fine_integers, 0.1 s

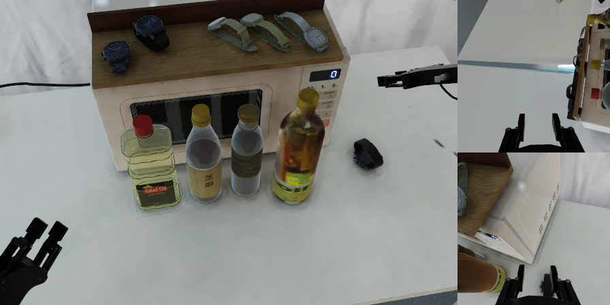R 663 -301 229, 65 38 -66, 33 -92 -21, 38. L 430 259 293, 62 -65 45, 36 -27 -89, 40. Camera 110 90 833, 59 -11 -80, -18 -98 0
66300,-30051,22890,-25787,-3221,-10824,3822,42975,25950,29257,-4643,12862,-20212,3992

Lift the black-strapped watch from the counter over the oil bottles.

64946,-30092,20418,-26256,-3286,-10580,3828,42990,25940,29281,-4625,12858,-20210,4020
